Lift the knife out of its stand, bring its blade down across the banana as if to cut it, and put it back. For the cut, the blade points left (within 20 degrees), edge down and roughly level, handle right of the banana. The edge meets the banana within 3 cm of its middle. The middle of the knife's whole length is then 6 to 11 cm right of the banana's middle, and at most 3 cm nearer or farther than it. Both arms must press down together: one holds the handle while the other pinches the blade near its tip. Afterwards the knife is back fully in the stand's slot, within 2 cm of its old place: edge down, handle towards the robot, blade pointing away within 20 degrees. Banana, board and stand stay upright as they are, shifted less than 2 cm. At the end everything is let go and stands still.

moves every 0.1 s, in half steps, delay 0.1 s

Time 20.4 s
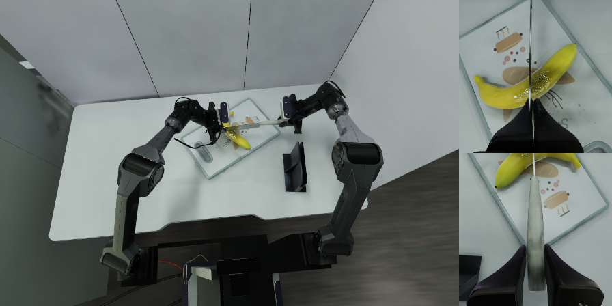C566 R546701370450586509493486599018 L492709367549586516507514401001

R498506498 L498510500
R500504498 L498510500
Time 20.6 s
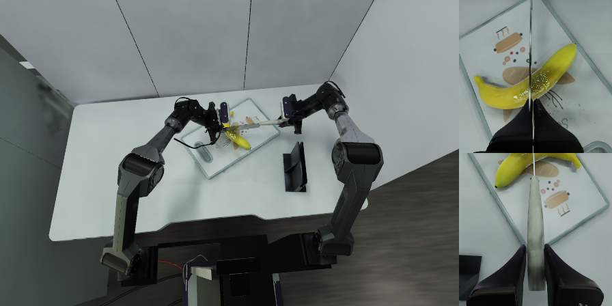C566 R546701370450586509494486599018 L492709367549586516507514401001

L498510500
L498508500
L498510500
L498510500
R500490498 L498496500
R500476500 L498482500
R500466498 L498474500
R500458498 L498464500
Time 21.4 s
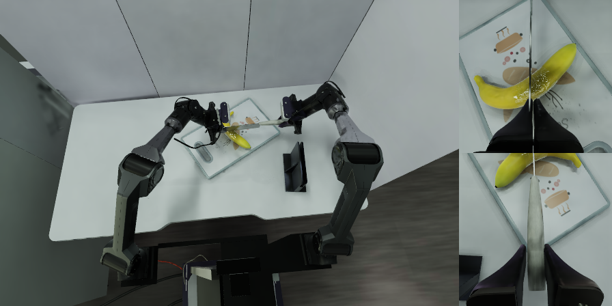C566 R547701370451587508494487599018 L492709367549586516507514401001

R500460500 L498466500498500500522
R498464502 L498472502500500500522
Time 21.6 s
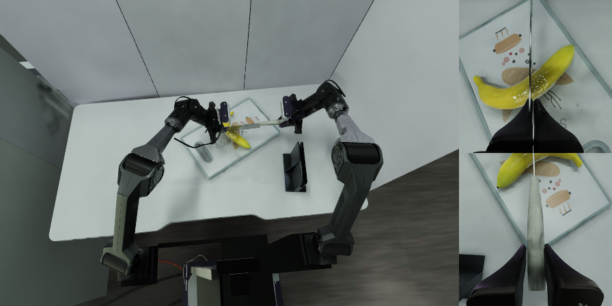C566 R547700369451587507495489599018 L492708367549586515507513401005

R498468504508496501490 L496476502500500500514
R499468508512490499490 L496478498
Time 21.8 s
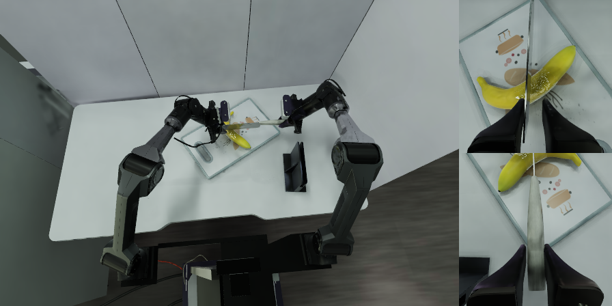C566 R546700369450587506498493600018 L492708367549586516507514401022

R499468508512490499490 L496480498
R499468508512490499490 L496480498
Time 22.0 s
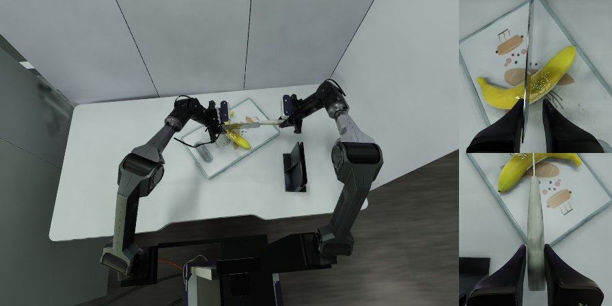C566 R546700369450587506498492600018 L492708368549586516507515401022

R502474506512492499490 L498482498
R502482504510492499490 L480474495498498500520
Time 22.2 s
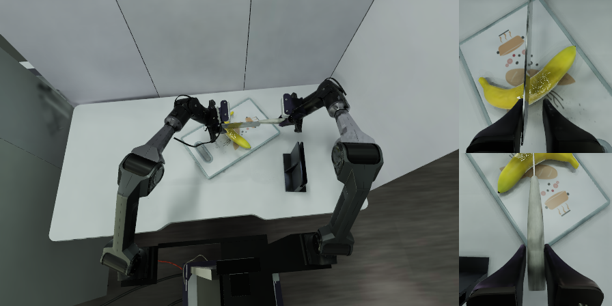C566 R546698369450586507497491600018 L492707368549586516506515401022

R502488502506494498490 L462466494498498500520
R500496502 L429448475500494498510
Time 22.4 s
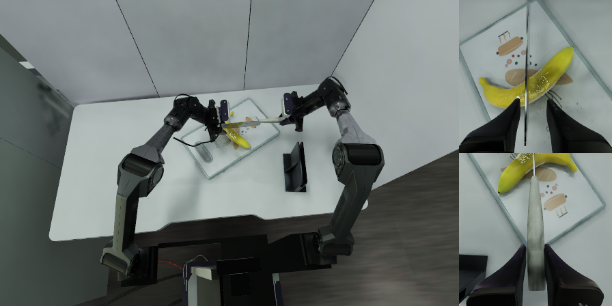C566 R546697370450586508495488599018 L492705367549586515506514401036

L402438460502490498500
R500486494500504500490 L400434436504480494500
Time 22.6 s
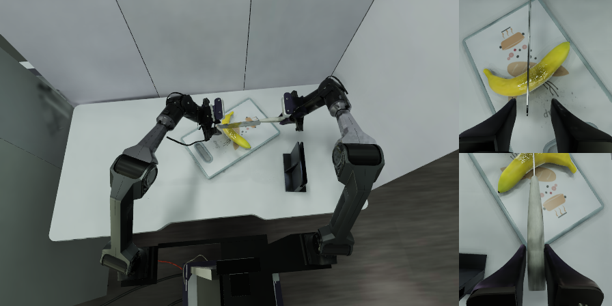C566 R547696370451587508494487599018 L482700363548586515508513401042

R503472488500508502490 L408432426511472489500
R506462468498522502490 L424440427513468487500
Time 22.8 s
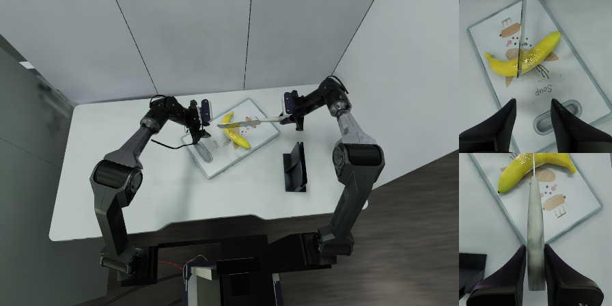C566 R547695370451586509494486599018 L475695359548586518513514402042

R507460452494534504490 L438448432513470489500
R510464435492552503490 L449458447511474491500
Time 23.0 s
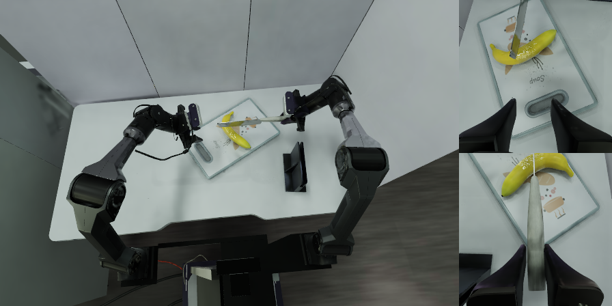C566 R547691366451586511498487599018 L469689352549583525522516404042

R517468427494562504490 L457466457508478493500
R519470423496570506490 L470476470506482492500
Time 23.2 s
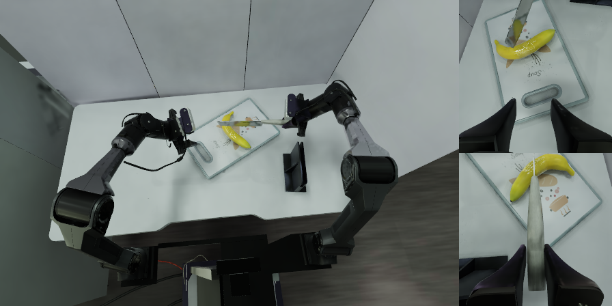C566 R547687360452587514511490599018 L465686347549582530528518406042

R521470421496572506490 L479484479504486494500
R521470419496574506490 L489492491502490496500
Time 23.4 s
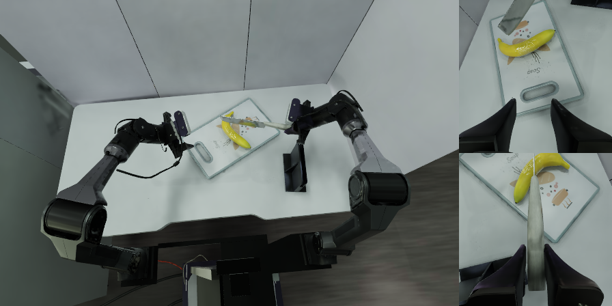C566 R548684352455586522529491595018 L462684344549581533532519407042

R523470419494574504490 L494498498502494498500
R523472419494574504490 L498500502
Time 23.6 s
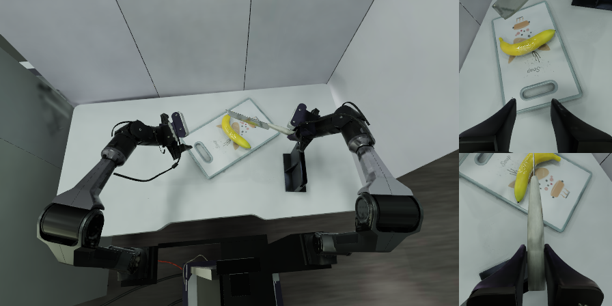C566 R551680343461587531552493585018 L462683343549580535533520408042

R519472417496572504490
R519476417496572504490
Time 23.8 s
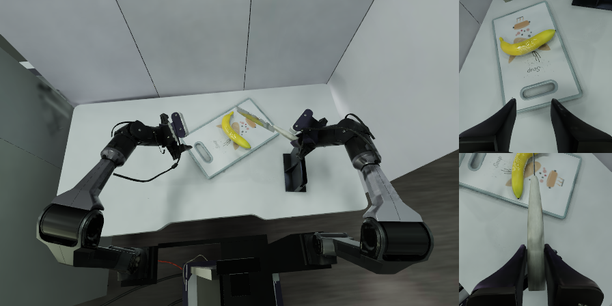C566 R552677337465587535564495577018 L461683343548580535533520408042

R521480417496572506490
R523486417496572506490
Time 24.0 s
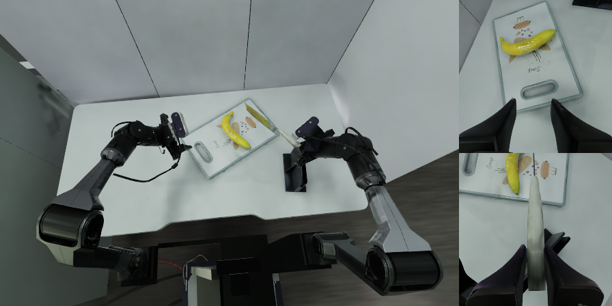C566 R553675329472588540577496563018 L461683343548580535534520408042

R523490415496572504490
R521496419496570504490
